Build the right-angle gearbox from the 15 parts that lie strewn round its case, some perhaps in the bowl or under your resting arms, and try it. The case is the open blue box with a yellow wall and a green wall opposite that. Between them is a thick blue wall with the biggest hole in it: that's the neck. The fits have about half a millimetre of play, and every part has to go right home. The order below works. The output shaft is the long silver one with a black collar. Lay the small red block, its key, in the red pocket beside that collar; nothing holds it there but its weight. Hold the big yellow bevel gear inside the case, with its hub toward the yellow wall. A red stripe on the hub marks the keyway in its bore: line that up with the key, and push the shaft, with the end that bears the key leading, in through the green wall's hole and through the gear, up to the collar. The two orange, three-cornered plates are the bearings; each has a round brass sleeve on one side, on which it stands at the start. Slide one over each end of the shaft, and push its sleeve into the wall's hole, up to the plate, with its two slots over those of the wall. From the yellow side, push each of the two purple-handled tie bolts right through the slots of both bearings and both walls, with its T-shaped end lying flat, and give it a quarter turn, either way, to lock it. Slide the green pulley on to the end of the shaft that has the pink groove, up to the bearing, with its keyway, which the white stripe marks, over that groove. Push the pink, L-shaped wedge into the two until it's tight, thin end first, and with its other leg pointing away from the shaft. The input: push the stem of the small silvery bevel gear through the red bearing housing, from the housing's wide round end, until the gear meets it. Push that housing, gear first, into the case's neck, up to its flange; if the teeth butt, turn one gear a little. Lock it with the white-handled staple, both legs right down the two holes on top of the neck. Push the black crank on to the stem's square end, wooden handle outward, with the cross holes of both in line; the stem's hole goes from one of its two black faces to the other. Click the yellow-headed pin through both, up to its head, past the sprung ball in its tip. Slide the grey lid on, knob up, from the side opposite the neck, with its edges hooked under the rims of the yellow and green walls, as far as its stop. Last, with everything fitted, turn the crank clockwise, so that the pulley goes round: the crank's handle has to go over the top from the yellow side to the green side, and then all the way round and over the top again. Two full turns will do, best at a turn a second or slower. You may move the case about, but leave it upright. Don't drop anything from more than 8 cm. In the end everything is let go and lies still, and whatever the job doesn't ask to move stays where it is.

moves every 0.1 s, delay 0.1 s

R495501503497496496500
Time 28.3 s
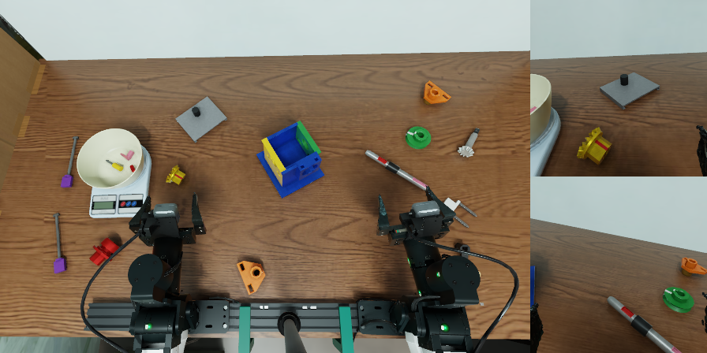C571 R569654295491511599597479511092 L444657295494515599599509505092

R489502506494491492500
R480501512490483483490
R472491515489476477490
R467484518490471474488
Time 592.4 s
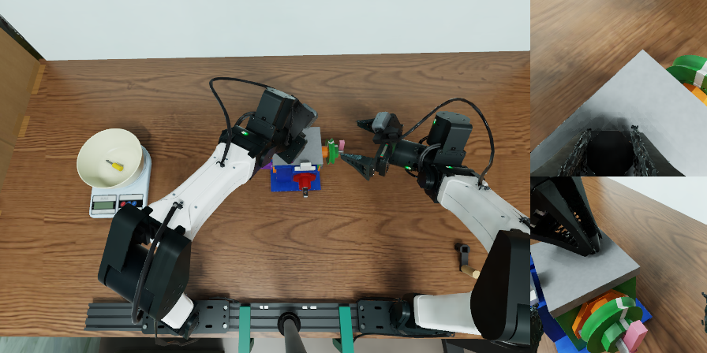C571 R544656328416528547549502587092 L515665334546576546571500430020

L500500500
L500500500500500500490
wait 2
R509500494494504500495 L500500500500500500514
R517501488488507500495 L500500500500500500509
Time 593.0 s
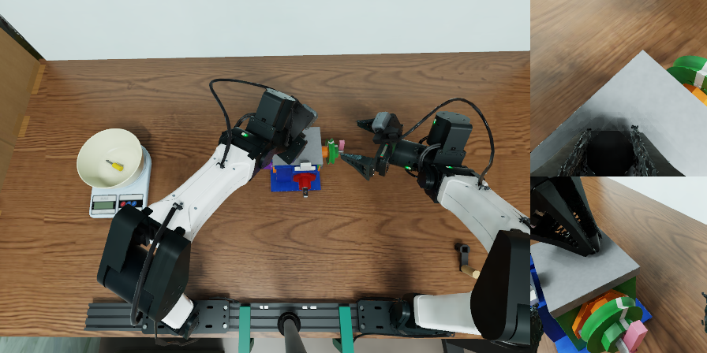C571 R544657328416528546549503587091 L515665334546576546571500430020

R532500478480514499487 L500500500500500500518
R543498472476518497490 L500501500500500500509
R549499470474521495485 L500500500500500500505
R551501474475520493489 L500500499
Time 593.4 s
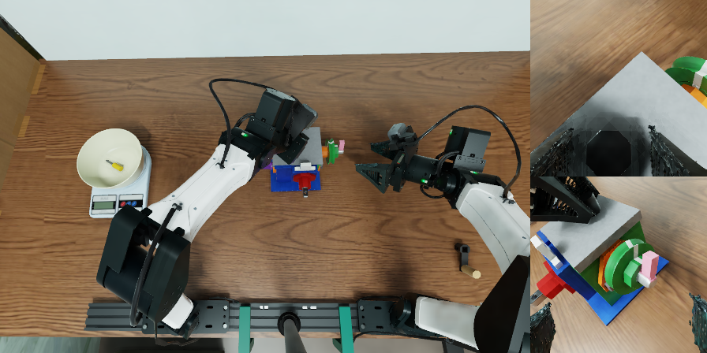C571 R554661317422542546561533572075 L515665334546576546571500430038

R553502476475520492485 L497491497
R554504475474519491489 L495482495
R555507473473519490494 L492471494
R555511472472518490500 L491462497502499499500
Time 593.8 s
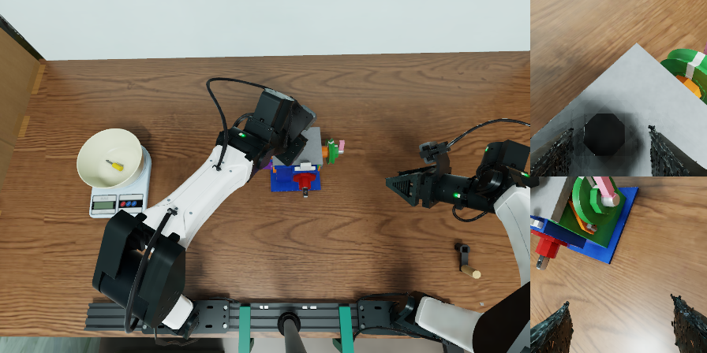C571 R572663303435564541576556533057 L514662331545577544571499429038

R556517470469518491500 L476461500501491499500
R556521467466518492500 L461465502499483499500
R557523465465519492500 L441478505496474499505
R557524464464519493500 L430488508496468499505
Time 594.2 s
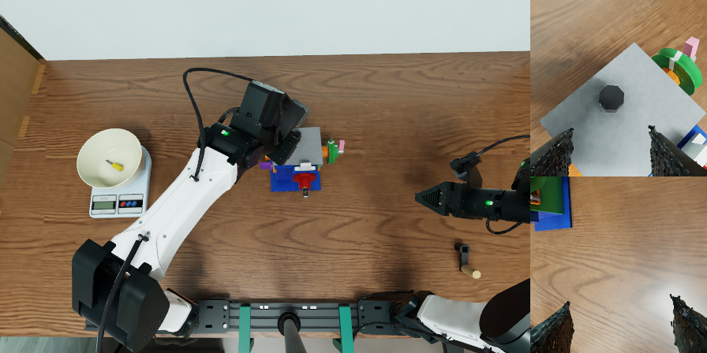C571 R586668294444577530581559500057 L507652328543578546576496435040

R556525461462520493500 L424500506494465500500
R556526460461520494500 L421513500491464501500
R555527458460520494500 L420521497489464501500
R555528458459520494500 L420522497489463501500
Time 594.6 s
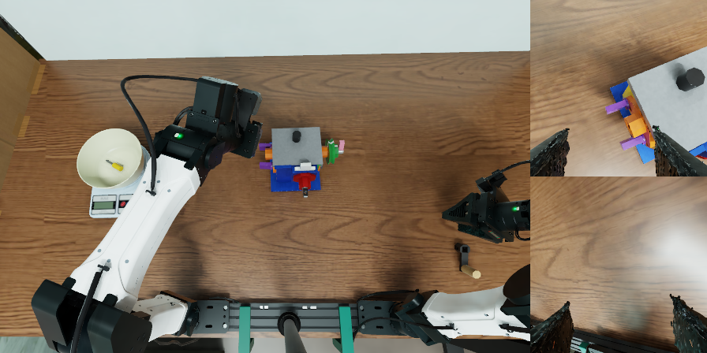C571 R605677280450586506576547456057 L482647329526579555594491468043

R545524464466516494500 L421521496490464501500
R535518471473513494500 L421521495490464501500
R521509481483507495500 L421523494489464501500
R514504488489504496500 L421524493489464501500
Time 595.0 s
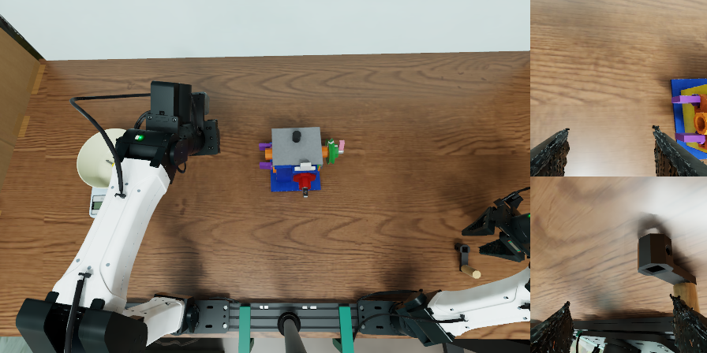C571 R616684271451587488569529433057 L458650328508584553599488505043

R508501493494502497500 L422525493489465501500
R506500496496501498500 L422527493488465501500
R505500497497500499500 L423529494488466501500
R505500497 L423525497489466502500
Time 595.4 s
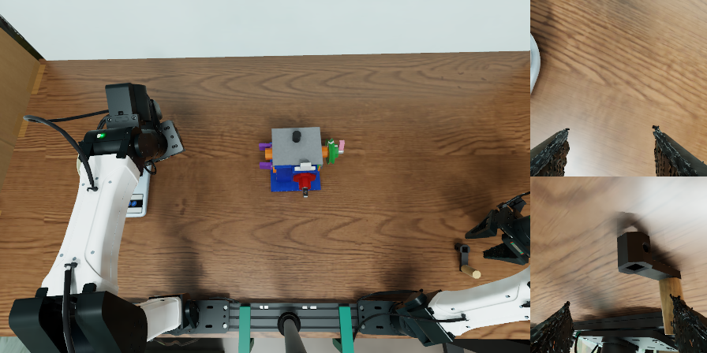C571 R617684270452587486568526431057 L437655326493589546592488536043

R504500498 L423522497490466502500
R504500498 L423524496490466502500
R504500498 L426530495490467502500
R504500498 L429535494490468502500
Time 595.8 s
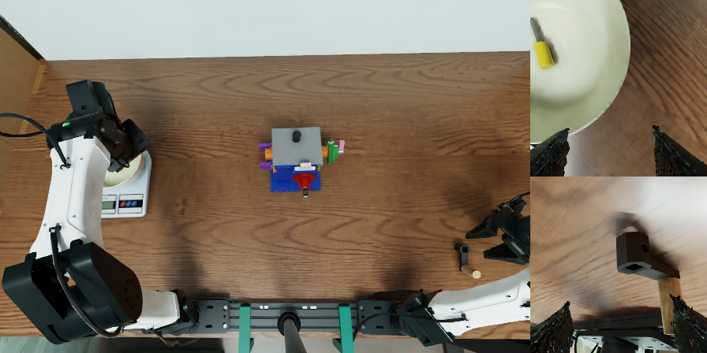C571 R617684270452587485568526431057 L414661325481592533574492566043

R504500498 L446534494492476502500
R504500498 L462531494493483502500
R503500498 L477521497496490502500
R502500498 L483515499497493503500
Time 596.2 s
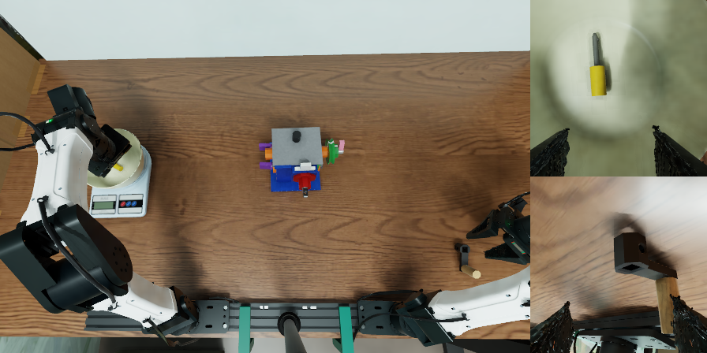C571 R618684270453587484568525431057 L401670324475595521557496582043

L486511498497495503500
L487511497497496502500
L488511497496497502500
L488512497496497502500
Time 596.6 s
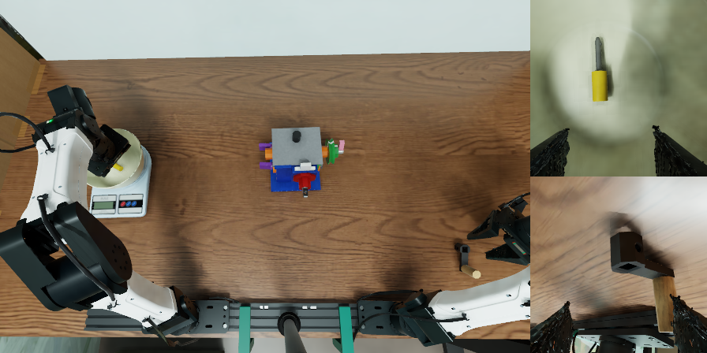C571 R618684269453587484568524431057 L400670324475594522556496583043

L488511497496497502500
L488511497496497502500
L488511497496497502500
L488511497496497502500
L488511497496497502500
L490509498497497502500
L494504499
L496500501
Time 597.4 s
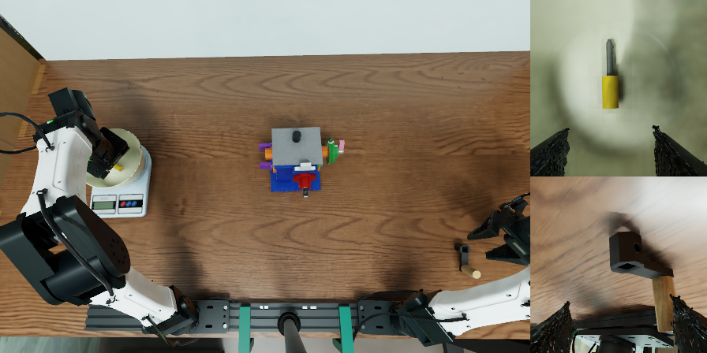C571 R618684269453587484568524431057 L398673323473595518554500584043

L497500501
L498500501
L498500501
L498500501
L498500501
L498500501
L498500501
L498500501
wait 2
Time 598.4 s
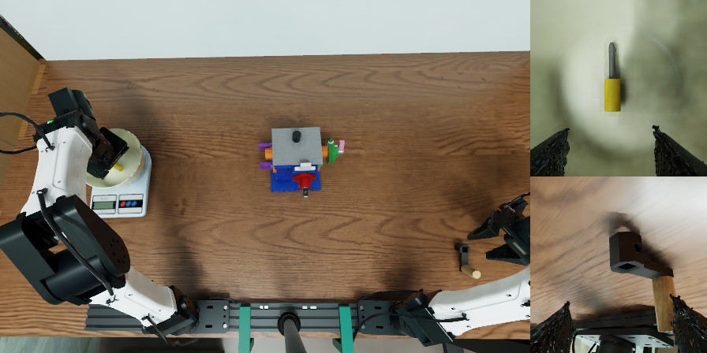C571 R618684269453587484568524431057 L397672323472594518554500584043

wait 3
R501506501 L499505501
R502511503 L499509501
R502519505501501499493 L498519500499499499500
R502523506502501498493 L499526497498498498500
